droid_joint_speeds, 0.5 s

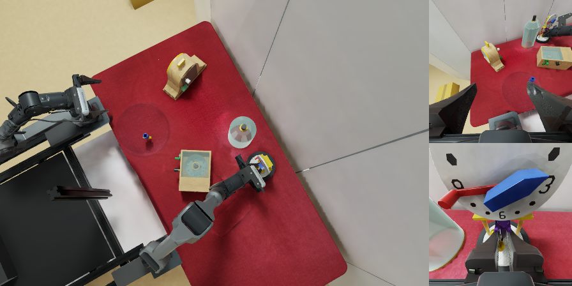R joints 17 128 -55 18 -44 -10, 508 -204 58, 90 5 -44, 6 -100 0, 10. L joints 3 0 -28 -9 67 17, 100 272 265, 82 -12 -57, -23 -96 -13, 100. Camera 283 -223 1397, 8 14 -99, 88 -48 0

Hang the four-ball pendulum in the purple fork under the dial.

[0.01, 0.00, 0.00, 0.02, 0.01, -0.01, 0.76, 0.00, 0.00, 0.00, 0.00, 0.00, 0.00, 0.00]
